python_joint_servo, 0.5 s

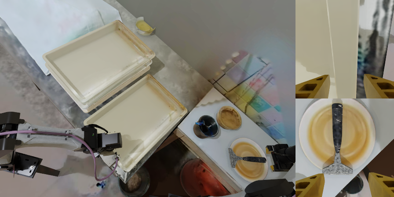R joints -43 107 105 -77 8 33, 273 -681 189, 6 -24 -97, -97 -24 0, 52. L joints -68 107 68 -38 -7 55, 160 56 32, 20 -17 -97, -82 51 -26, 39. Camera 0 1 884, 48 -8 -87, 23 -95 22
right.servo_j([-0.744, 1.871, 1.839, -1.336, 0.139, 0.575])
right.gripper.move(0.052)
left.servo_j([-1.192, 1.863, 1.187, -0.664, -0.121, 0.957])
left.gripper.move(0.039)

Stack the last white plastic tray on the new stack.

left.servo_j([-1.192, 1.846, 1.200, -0.641, -0.141, 0.955])
left.gripper.move(0.000)
